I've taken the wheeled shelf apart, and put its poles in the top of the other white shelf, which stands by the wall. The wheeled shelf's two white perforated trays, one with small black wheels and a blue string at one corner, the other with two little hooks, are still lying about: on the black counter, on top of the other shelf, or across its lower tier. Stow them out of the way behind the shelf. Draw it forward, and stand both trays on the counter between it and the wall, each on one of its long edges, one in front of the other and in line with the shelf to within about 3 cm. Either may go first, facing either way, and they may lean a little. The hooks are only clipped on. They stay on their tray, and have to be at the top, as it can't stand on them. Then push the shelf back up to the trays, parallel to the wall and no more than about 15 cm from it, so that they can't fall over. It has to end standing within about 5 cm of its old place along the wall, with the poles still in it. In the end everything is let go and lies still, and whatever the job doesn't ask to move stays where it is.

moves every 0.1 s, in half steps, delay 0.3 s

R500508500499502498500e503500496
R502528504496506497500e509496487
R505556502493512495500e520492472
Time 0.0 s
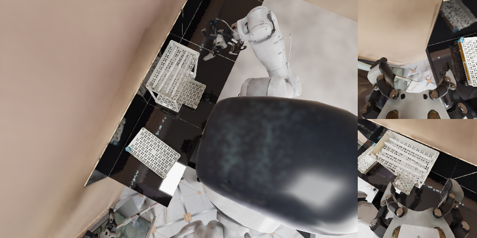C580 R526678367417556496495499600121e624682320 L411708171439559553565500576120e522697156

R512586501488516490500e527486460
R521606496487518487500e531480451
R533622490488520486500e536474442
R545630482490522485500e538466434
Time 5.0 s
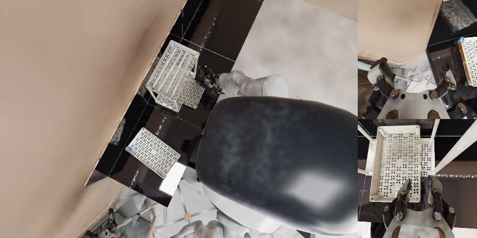C580 R529741355429563531541500591040e630679285 L411708171439559553565500576120e522697156

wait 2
R501514502
R500526500
R500530500
R500530500
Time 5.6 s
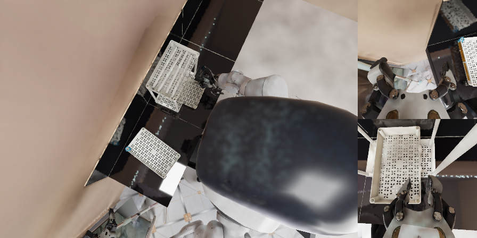C580 R528742355429563532541500591040e630680285 L411708171439559553565500576120e522697156

R500530500
R500526500
R498524501
R498516501
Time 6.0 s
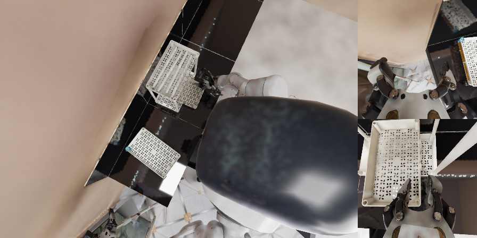C580 R528747355429563532542500591040e628681285 L411708171439559553565500576120e522697156

R497506499500500500460
R497500499500500500460
R500500500500500500474
R500500500500500500494
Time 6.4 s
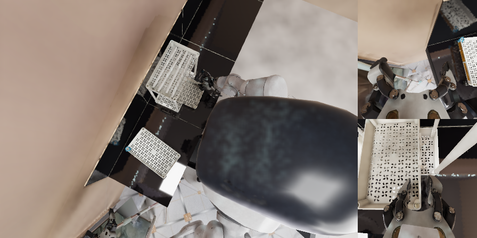C580 R528751355429563532542501591033e628682286 L411708171439559553565500576120e522697156

hold
hold
hold
R500488500
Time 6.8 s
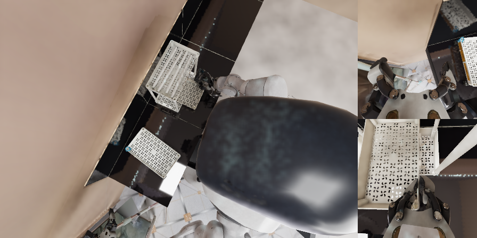C580 R528752355429563532542501591004e628682286 L411708171439559553565500576120e522697156

R500476500
R501468502
R501468502
R501468502
R501468502
R501474502
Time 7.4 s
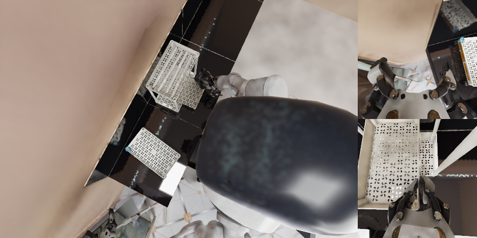C580 R528747355429563532541501591004e628681285 L411708171439559553565500576120e522697156

R501486502
R503494501
hold
hold
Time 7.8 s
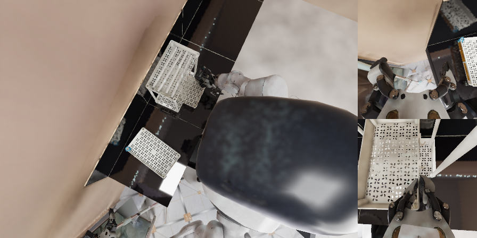C580 R528742355429563532541500591004e629680285 L411708171439559553565500576120e522697156

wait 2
R512498496504498500497
R523498493507494501497
R521500494504494500497
R524500495506496499497
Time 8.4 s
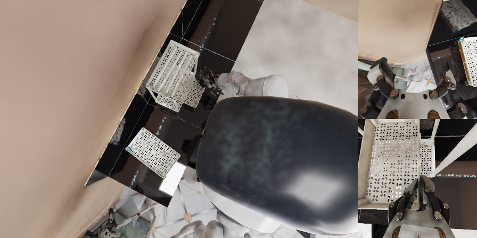C580 R528741355429563532541500591004e630679284 L411708171439559553565500576120e522697156

R526498494509494500497
R531500491506494499497
R531498491506494499497
R531500491508494498497
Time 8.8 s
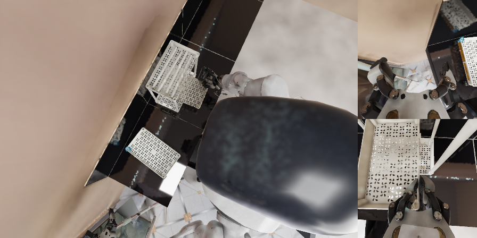C580 R532741353427561532537496593004e633675282 L411708171439559553565500576120e522697156

R531500491508494498497
R526500494506496499497
R525498496506496499497
R528496497507494501497
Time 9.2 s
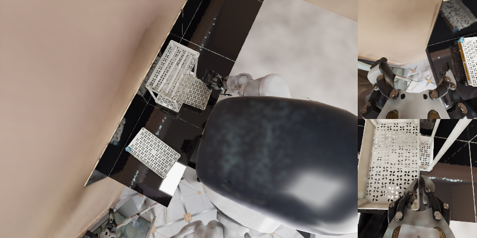C580 R538740352426559532533490594004e635669280 L411708171439559553565500576120e522697156

R532498497507494501497
R534500496508494498497
R531498495508494498497
R531496495506494499497
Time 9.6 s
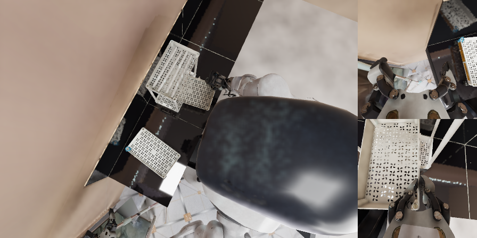C580 R543739351424557532530486594004e637665279 L411708171439559553565500576120e522697156

R532496497506494499497
R521500498505496497497
R521498501506496499497
R525494501507494501497
